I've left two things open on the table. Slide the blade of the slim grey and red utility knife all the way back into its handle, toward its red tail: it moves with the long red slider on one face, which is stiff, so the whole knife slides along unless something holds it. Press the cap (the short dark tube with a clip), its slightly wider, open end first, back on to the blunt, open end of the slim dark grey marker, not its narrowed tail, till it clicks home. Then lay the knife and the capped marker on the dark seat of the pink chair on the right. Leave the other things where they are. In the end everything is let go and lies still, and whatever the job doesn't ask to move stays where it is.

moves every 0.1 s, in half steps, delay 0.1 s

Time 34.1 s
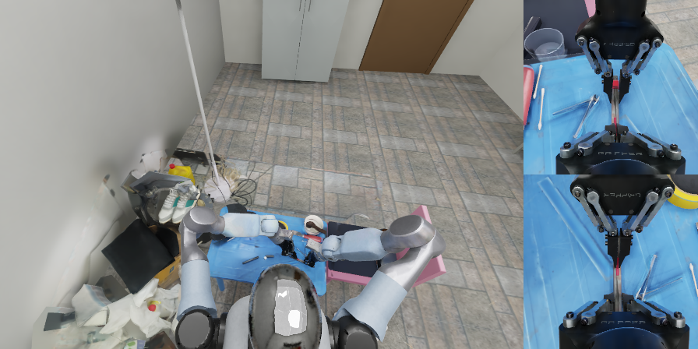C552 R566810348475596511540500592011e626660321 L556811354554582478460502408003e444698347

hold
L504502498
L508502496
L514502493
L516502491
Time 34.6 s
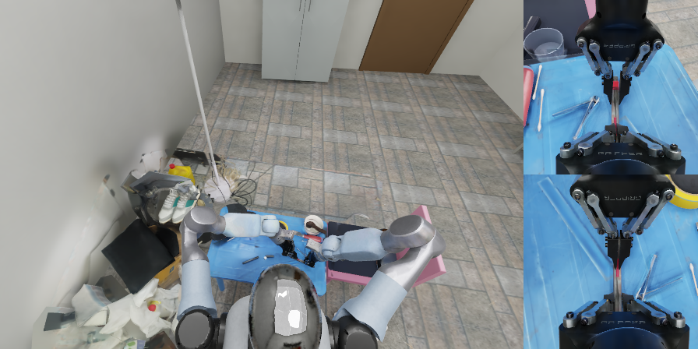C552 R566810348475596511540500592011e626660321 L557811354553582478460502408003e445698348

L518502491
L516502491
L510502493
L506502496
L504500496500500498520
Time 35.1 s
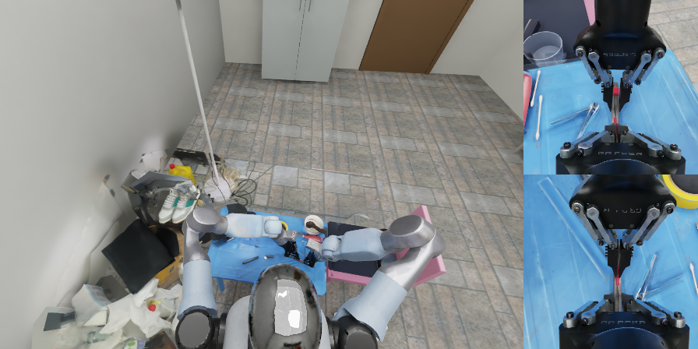C552 R566810348475596511540500592011e626660321 L559811353553582478460502408003e446699348

L504498496500500498520
L504498496500500500516
L500500496500500500506
L473468514
L442438529
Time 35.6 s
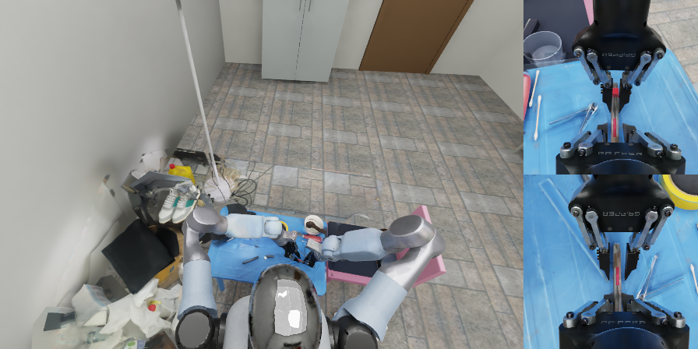C552 R566810348474596511540500592011e626660321 L558810352553582478460501409022e445698348

L456450531
L491478511
L506494494
L504496498
L504496500
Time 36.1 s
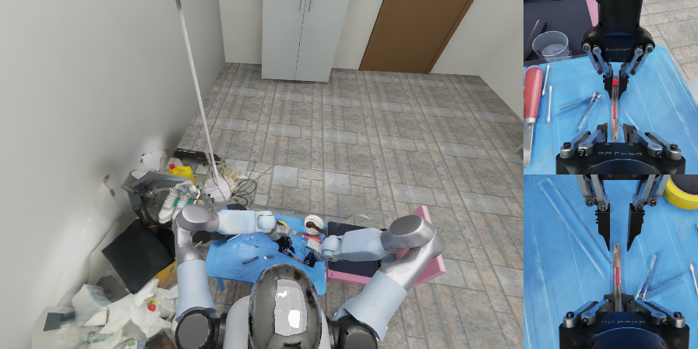C552 R566810348475596511540500592011e626660320 L552804356553582479460502408022e438693346

L504496500
L504498500
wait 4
R504482500 L478498499500492504507
R508462500 L456498496498486506507
R516454501 L442498493498484508505
R522458499500498500490 L443500491498482508500
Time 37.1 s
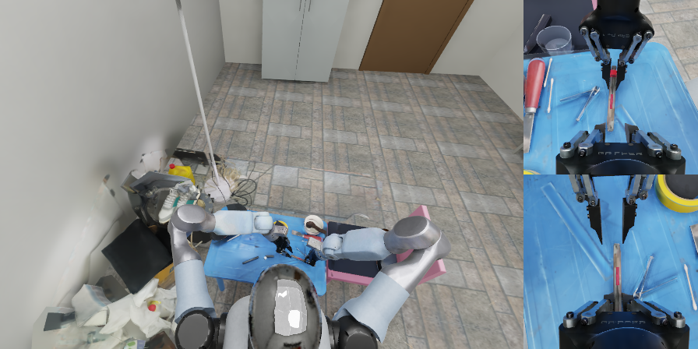C552 R567804349475596511540500592011e628656317 L545804356552584483468501405028e433691344

R530466498500496498490 L445500489498482508500
R536470498498494498490 L443500487500482506500
R542478498498494500490e522486461 L443500487500484506500
R548484503502494500490e526492460 L443500487498484506500
R550494501500494500490 L445498491498482506500
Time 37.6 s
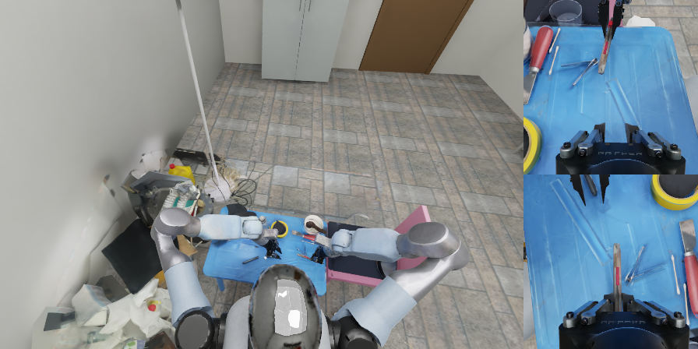C552 R576797348475596509534500594011e631651309 L532803354550586491483499401029e421688339

R548498501500494500490 L443498489500482506500
R550502503500494500490 L445500489500482506500e465474476
R550502499500494500490 L445500487498482506500e469470476
R552502501500494500490 L443500491500482506500
R550502501500496500490e519506475 L441500491500482504500
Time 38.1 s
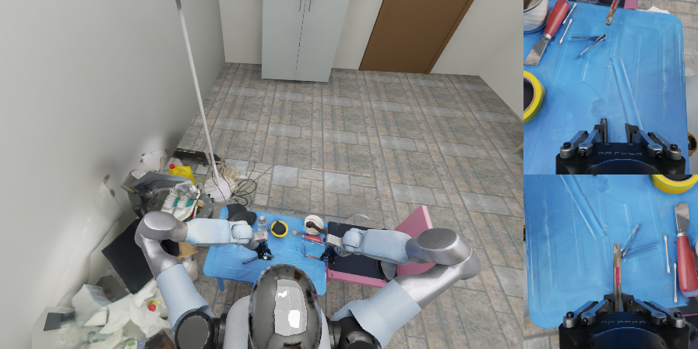C552 R588797348474596507528500596011e635650303 L518803353546589500500499400029e411684332

R552502501500496500490e519508475 L443500487500482504500
R550502501500494500490 L443500489500480504500e468472470
R552502501500494500490 L445498487500482504500e474466471
R550502501500494500490 L441498491500482504500
R552504499500494500490 L443500489500482502500
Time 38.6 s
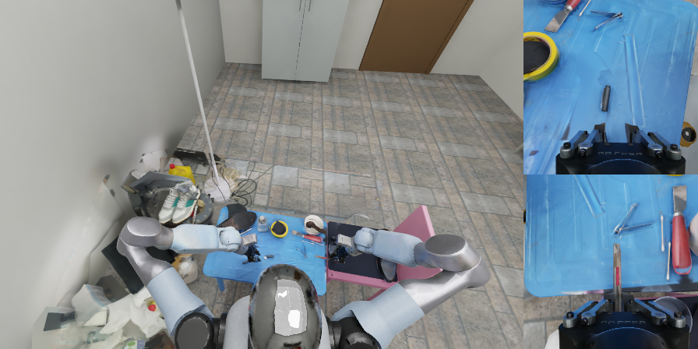C552 R600797348473596505522501598011e637650299 L504802351543590508517500401029e402680324

R550506499502494500490 L443500489500482502500
R552508497500494500490 L445500489500480502500e472478464
R550510495500494500490 L445498491500480502500e476474463
R552514497e517518483 L443498489502482504500
R550516491e519522481 L443500491502480502500
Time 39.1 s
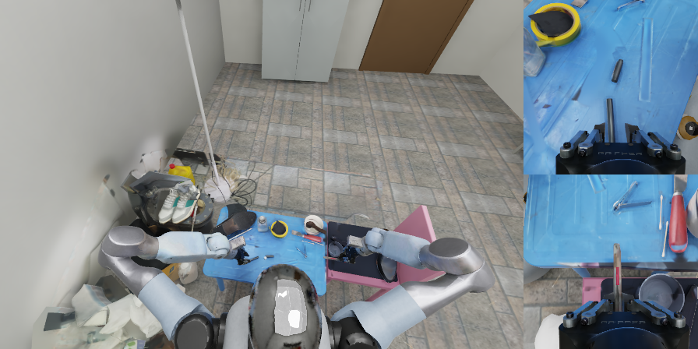C552 R612799348473596505516500599011e640652296 L490802350540590516534502406029e395677314

R546518493 L467500490500488500500
R546520493 L488502493e504480500
R547524489 Le515474515
R547524487 L496502498
R543524488
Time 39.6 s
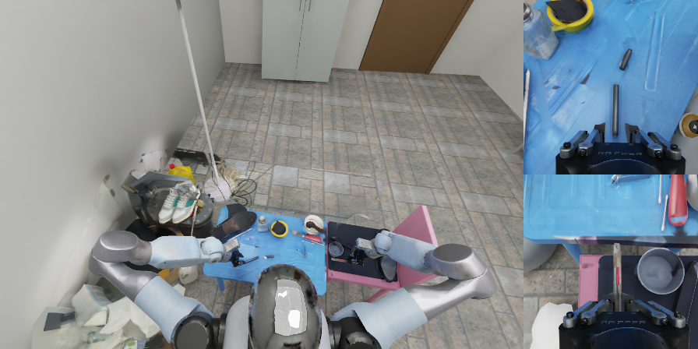C552 R622804347473596505517499599011e643656294 L486802349539590519539502408029e392674311

R535520488
R529516488 Le511482511
R518512491e510514491 Le515478513
R516510491e510514491
R512508495
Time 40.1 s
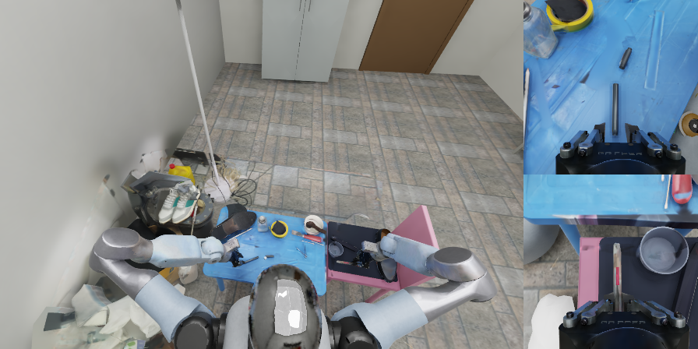C552 R628807346473596505517500599011e644659293 L486802349539590518539502408029e394672312

R514508497
R512508495
R510508495 Le513482511
R510508493 Le515482513
R510508493
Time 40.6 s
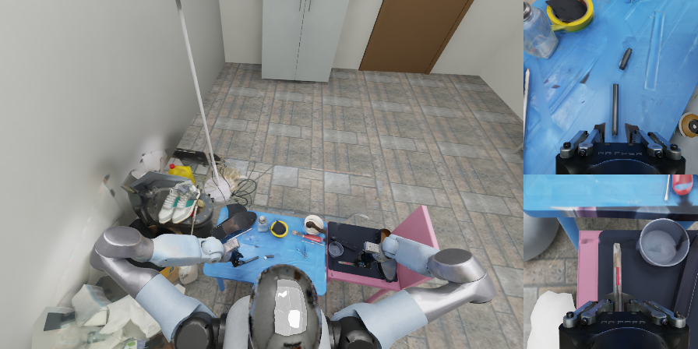C552 R631808345473596505517499599011e645661292 L486802349539590518539502408029e394671313

R508506496
R504504496
hold
hold
hold
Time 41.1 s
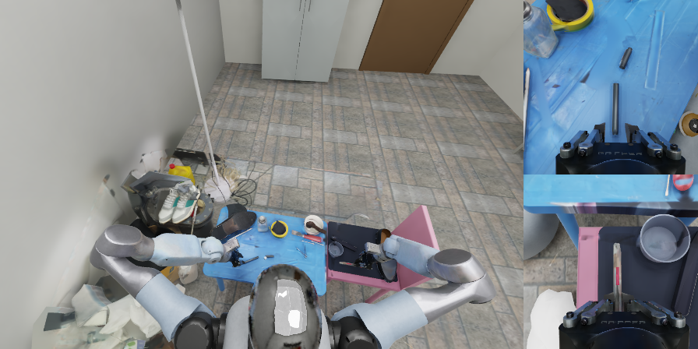C552 R632809345473596505517500599011e645662293 L486802349539590518539502408029e396670314

hold
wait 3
R504516498 L516514505
R506532498 L531528510
R508540496 L539538510
R508538498 L537540512
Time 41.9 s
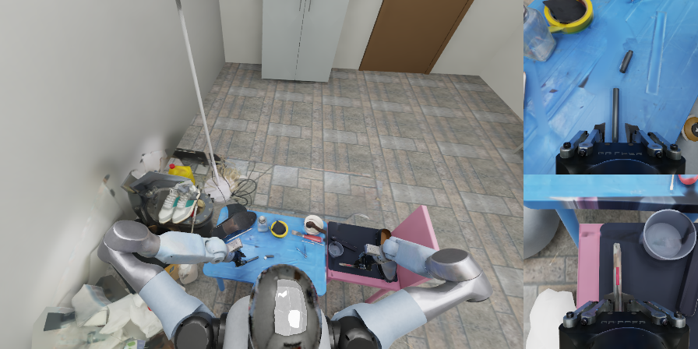C552 R633814344473596505517500599011e646664294 L491807351539590519539503408029e399672319

R506528500 L527532509
R504516500 L516524505
R500508502 L506514504
R500506504 L504510502
R498504504 L502508502
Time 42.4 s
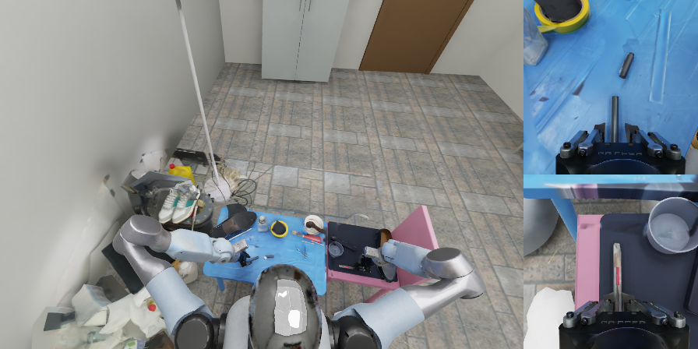C552 R634819344473596505517500599011e646668296 L494812352538590519539502408029e404676325

R498504504 L502508500
R498502502500502500514 L500504500500502500472
R500500502500502500514 L500502500500502500472
R500500502500500498512 L500502500500500500481
R500500502 L500500500500500500490
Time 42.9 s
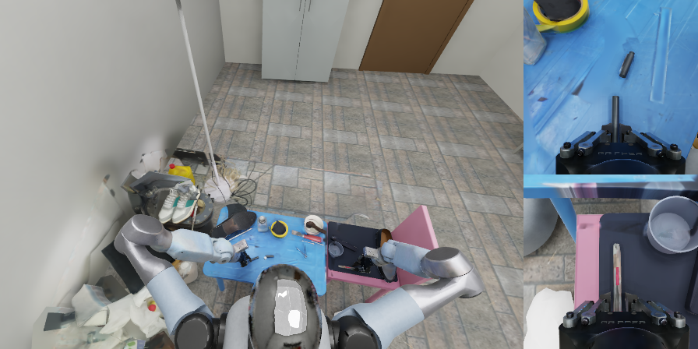C552 R634819344473596505518500598023e646668297 L495813352539590518538502408011e405677326

L500500500500500500490
L500500498500500500490
L500500500
R498468502 L500490500
R494438502 L500480500
R492426506e511462445 L500472500
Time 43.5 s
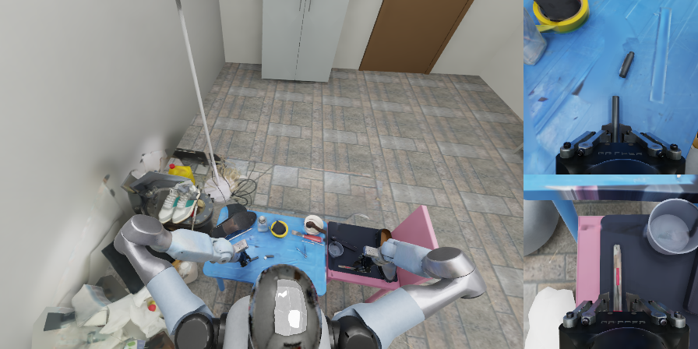C552 R633813344474596504517500599024e645665295 L494811352538590518538502408011e404676325

R468442506e506472460 L498474504
R444454509500498502500 L496476506500502500490
R432458508 L494480506
R434464510500494500500 L494486506500506500490
R432470508 L494490504500510500490
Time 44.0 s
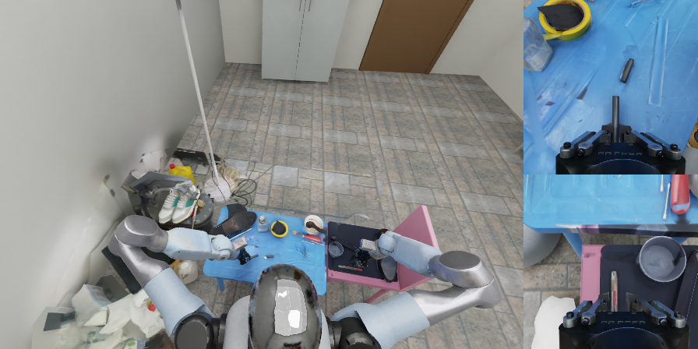C552 R622801346474596504515500599024e645658290 L494806352539590517536502407011e403673323

R429470512500496502500e494486502 L492492508500508502490
R454482507e500496498 L496496506
R454484507502496502505 L496496504500506502490
R442484507500496500505 L494496504500508500490
R423478512 L492494508502508500490
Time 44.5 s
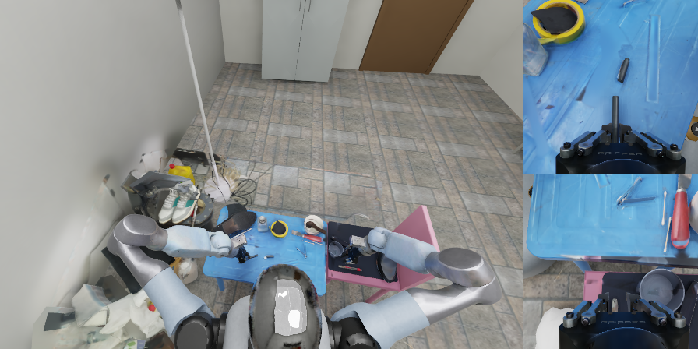C552 R608796349473596503513500599027e643655292 L493805353540591514529502404011e403670323

R422486508500496500500 L492494508502508502490
R424494502500494500500 L494494508500508502490
R424496500500494500500e489506527 L494494508500510500490
R422498500498494502500e490510529 L493496510500510500490
R420500500 L491496511500508500490
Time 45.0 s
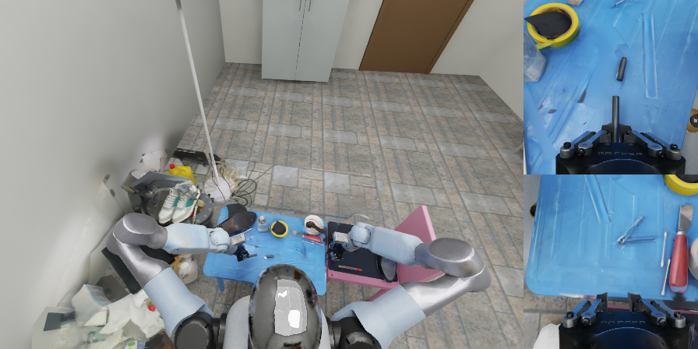C552 R590794351473596503509500600028e639653299 L492804354540591510521501402011e404668323

R424502504500496500500 L493496510502508500490
R424502502500494500500 L492496508502508500490
R422502500 L492494508500508502490
R424504500498496500500 L493494510500508502490
R424504500498494500500 L495494510502510500490
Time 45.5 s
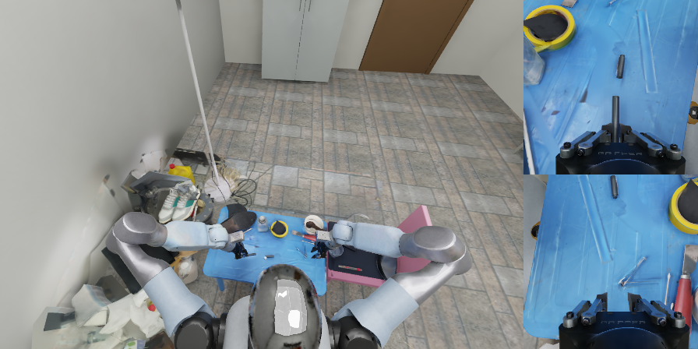C552 R571794353473596502506500600028e632654310 L491803356541591507514502401011e405666323

R426502502e474514542 L492496508502510500490
R426502502500496500500e472516540 L492496508500508500490
R424502502500496502500 L492496508500508500490
R424502502500494500500 L493496510500510500490
R426502504 L492494508500510500490
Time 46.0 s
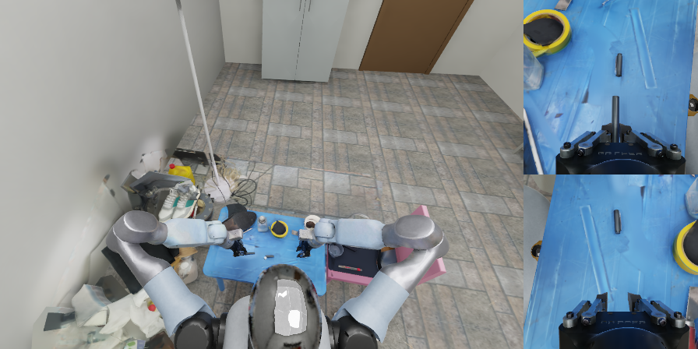C552 R552794354473596501502500600028e624656320 L489802357542591503505501400011e406665323

R454502503 L494496508
R456506502500496502500 L494496506502504500490
R442508505e444496539 L494496506502508500490
R430508506500496500500e432494544 L494496508500508500490
R458506506 L496498508
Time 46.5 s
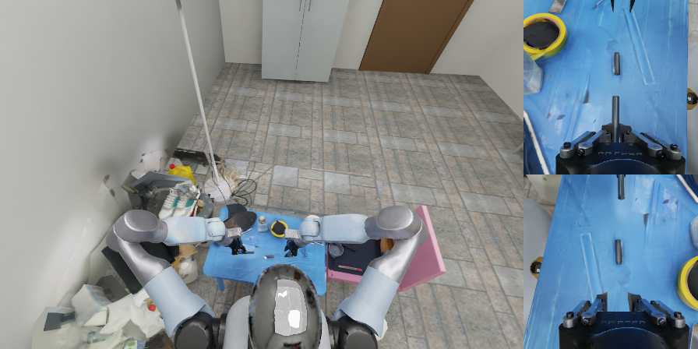C552 R537795355473596500499500600028e613657329 L488801358542591501499502400011e406664323

R468510504 L496498506502504500490
R468512504500498500500 L496496504
R466512502e457498522 L496496504500504500490
R474512503e457492518 L496498504
R484510505 L496498504500504500490
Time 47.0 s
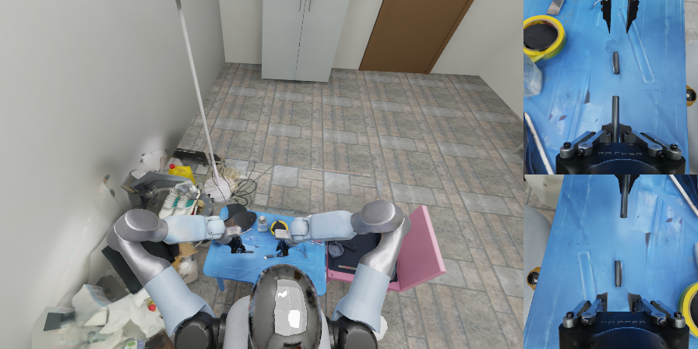C552 R529798355473596500498500600028e605658334 L487801359542591500496502400011e407663324

R488506505
R488506503 L498498504
R488506501
R490506503498498500500e478496507 L498498504
R490504501e476494507 L498498502500502500490
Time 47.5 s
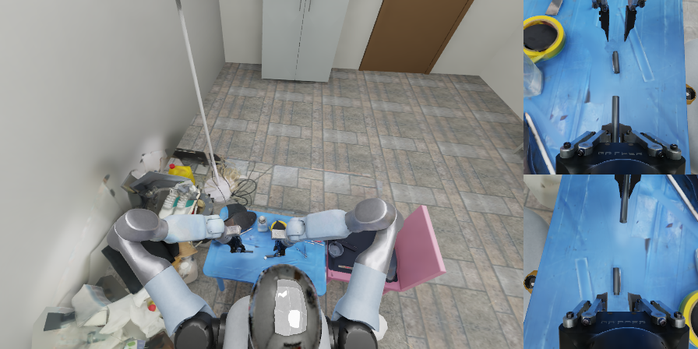C552 R526799355472596499497500600028e600658336 L487800359542591499495502400011e407663324

R492504504
R496502504
hold
hold
hold
